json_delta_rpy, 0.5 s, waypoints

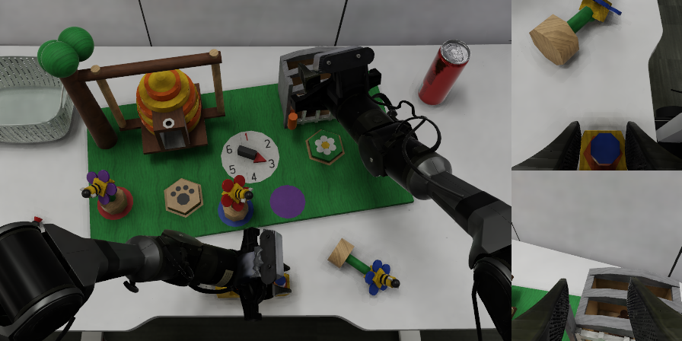R 489 -98 215, 85 37 -37, 39 -92 -3, 40. L 178 -49 49, 2 -69 -72, -100 -3 1, 29. Camera -1 -8 889, 41 1 -91, 2 -100 0

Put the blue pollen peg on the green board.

{"right": {"position": {"x": 0.0, "y": 0.0, "z": 0.1}, "rotation": {"roll": -0.1, "pitch": 0.0, "yaw": -0.3}}, "left": {"position": {"x": -0.1, "y": -0.5, "z": -0.1}, "rotation": {"roll": -0.2, "pitch": 0.5, "yaw": -0.3}, "grip": 0.00}}
